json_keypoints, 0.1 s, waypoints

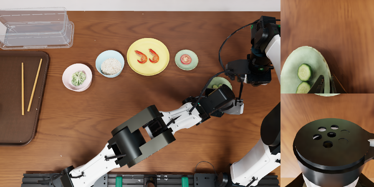R 353 -376 129, -8 -37 -93, 99 -15 -2, 37. L 315 -287 26, 42 -64 -64, -84 -2 -54, 7. Camera 61 35 790, 34 0 -94, 1 -100 0
{"right": {"points": [362.4, -331.3, 240.4, 324.4, -371.2, 130.0, 381.2, -380.1, 128.6]}, "left": {"points": [264.4, -210.2, 102.2, 303.5, -287.7, 18.3, 326.3, -287.2, 32.8]}}

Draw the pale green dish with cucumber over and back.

{"right": {"points": [358.5, -336.2, 248.9, 341.0, -375.1, 136.3, 360.7, -378.5, 136.2]}, "left": {"points": [264.9, -210.6, 103.7, 304.7, -287.8, 20.1, 325.4, -287.5, 33.2]}}
